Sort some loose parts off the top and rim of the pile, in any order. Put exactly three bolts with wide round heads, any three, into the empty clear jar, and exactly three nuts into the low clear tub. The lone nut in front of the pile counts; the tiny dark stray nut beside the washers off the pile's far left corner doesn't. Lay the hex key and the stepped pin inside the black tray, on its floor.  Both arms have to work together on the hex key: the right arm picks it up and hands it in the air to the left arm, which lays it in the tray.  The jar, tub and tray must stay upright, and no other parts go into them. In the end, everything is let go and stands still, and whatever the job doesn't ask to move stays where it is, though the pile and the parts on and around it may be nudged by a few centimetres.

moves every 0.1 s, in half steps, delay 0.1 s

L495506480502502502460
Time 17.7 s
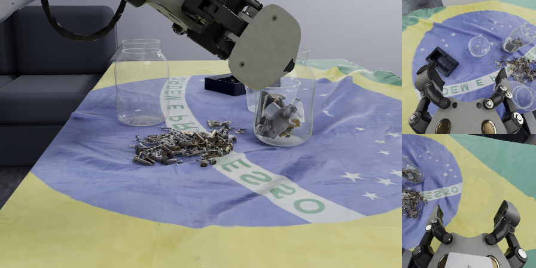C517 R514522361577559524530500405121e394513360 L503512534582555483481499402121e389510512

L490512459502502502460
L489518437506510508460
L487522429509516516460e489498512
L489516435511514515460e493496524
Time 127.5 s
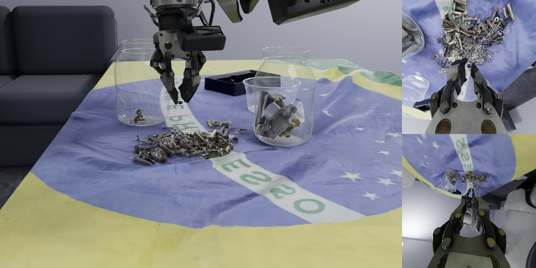C517 R508512386498579561407521470013e444420331 L491553461508598482406502466008e443472534

L538480546494466496493
L540482546494466496493
L540484546494464496493
L542484548494464496493
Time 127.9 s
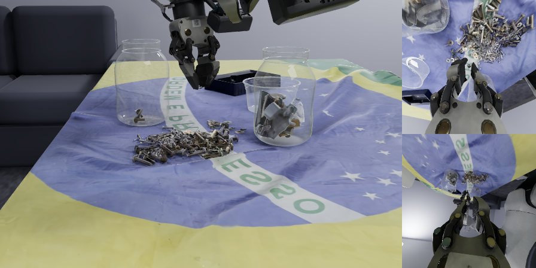C517 R508512386498579561407521470013e444420331 L500548470517597481418503443008e439471540

L542486550494466496493
L544488550494464496493
L544490548494464496493
L544494548494466496493
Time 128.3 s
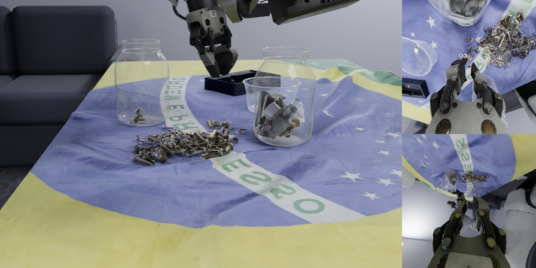C517 R508512386498579561407521470013e444420331 L508545478524595482433503426008e437470543

L544496550494466498493
L544498550494464498493
L546498550494464496493
L544504548494464496493
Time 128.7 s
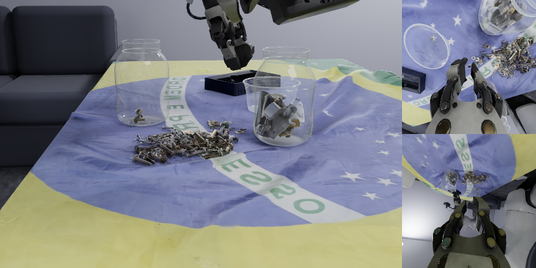C517 R508512386498579561407521470013e444420331 L519543489532593485457500410008e436471544

L544508548494464496493e496520490
L542514544494466496493e499522484
L542518542492464498493
L540526542492464498493
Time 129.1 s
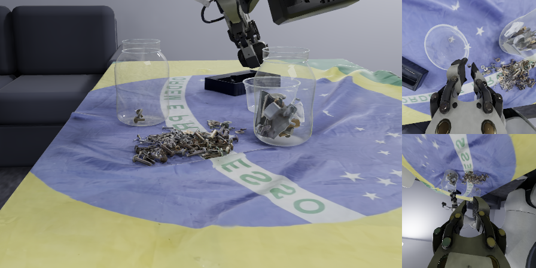C517 R508512386498579561407521470013e444420331 L529544500539592491482498402008e436473542

L540530540494464496493
L534542536494466498493
L533548528494466498493
L515532517496480500493
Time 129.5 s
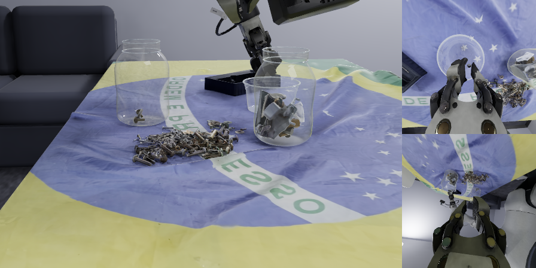C517 R508512386498579561407521470013e444420331 L537549507544590496505494400008e438476538

L508532506496484500493
L514536511496478498493
L508540506496480500493
L504528504496488500493
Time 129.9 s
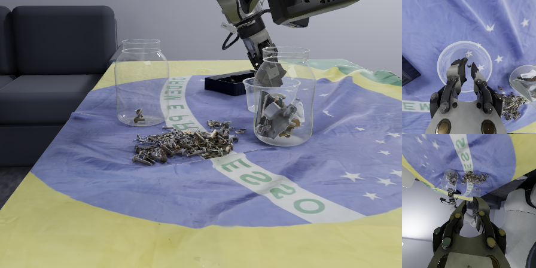C517 R508512386498579561407521470013e444420331 L541556511546589501521491403008e439479532

L504522502498492500493
L504522500
L504520498500498500493
L504516500500496500493
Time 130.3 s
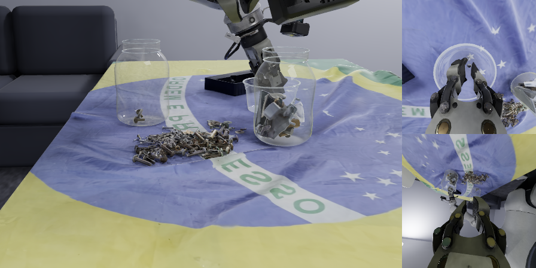C517 R508512386498579561407521470013e444420331 L543561512546589503528489404008e440481527

L504514500
L504514498498498500493
L504514500
L502510500500498502493
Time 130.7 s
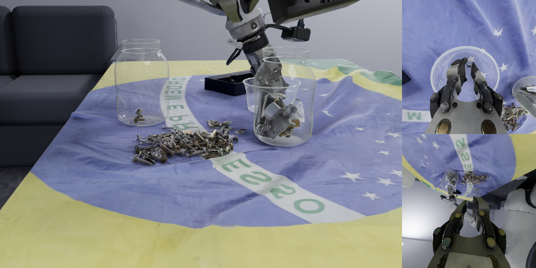C517 R508512386498579561407521470013e444420331 L544563512546589504529489405008e441481525

L500506498500498502514
L500502496
hold
L500502498500500500492
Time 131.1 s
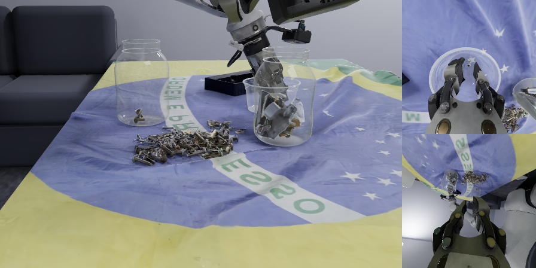C517 R508512386498579561407521470013e444420331 L544564512546589504530489405019e442481523

L500502498500500500490
L500500498500500500494
L500500500
hold
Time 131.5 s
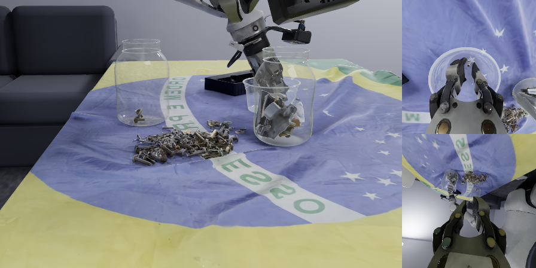C517 R508512386498579561407521470013e444420331 L544564512546589504530489405011e442481523

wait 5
L492480500
L484460497
L478434507
L473418513
L461418530
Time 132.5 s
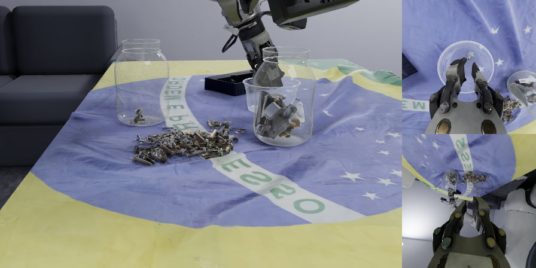C517 R508512386498579561407521470013e444420331 L541554513545589504531489406011e438480533

L448428542
L439442553
L441448553
L460466540e456494538
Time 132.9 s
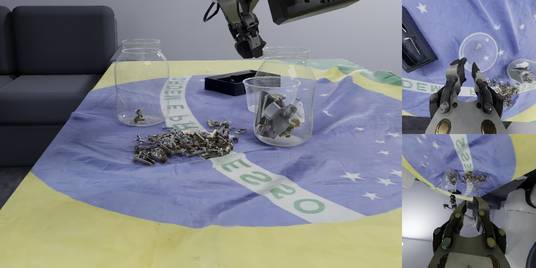C517 R508512386498579561407521470013e444420331 L530540521546589504530489405011e429475547

L481484525e473504517
L488494509
L489494512
L491492512
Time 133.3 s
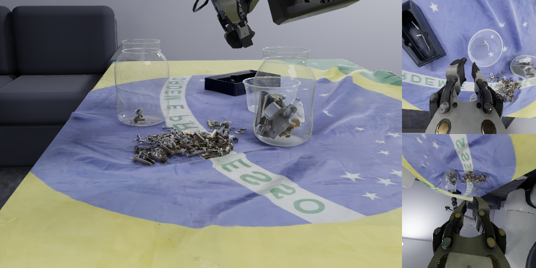C517 R508512386498579561407521470013e444420331 L526536526546589504530489405011e423474552

L491494512
L492494510
L494496508
L496498506
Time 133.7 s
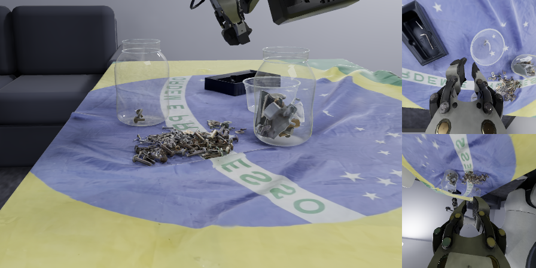C517 R508512386498579561407521470013e444420331 L525535528546589504530489405011e422474554

hold
hold
hold
hold
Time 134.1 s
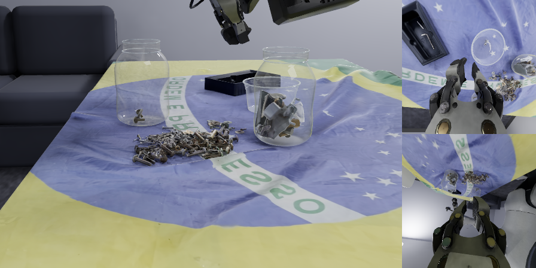C517 R508512386498579561407521470013e444420331 L524535528546589504530489405011e422473554

hold
hold
hold
hold
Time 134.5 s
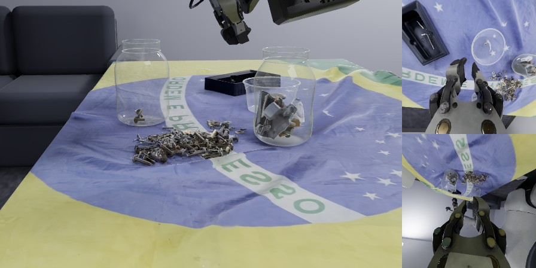C517 R508512386498579561407521470013e444420331 L524535528546589504530489405011e422473554

hold
hold
hold
hold
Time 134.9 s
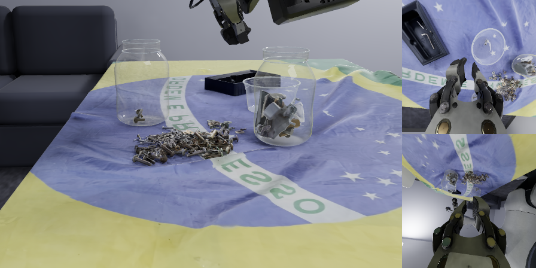C517 R508512386498579561407521470013e444420331 L524535528546589504530489405011e421473554

hold
hold
hold
hold
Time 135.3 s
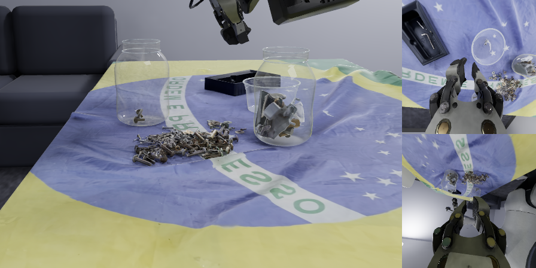C517 R508512386498579561407521470013e444420331 L524535528546589504530489405011e421473554

done
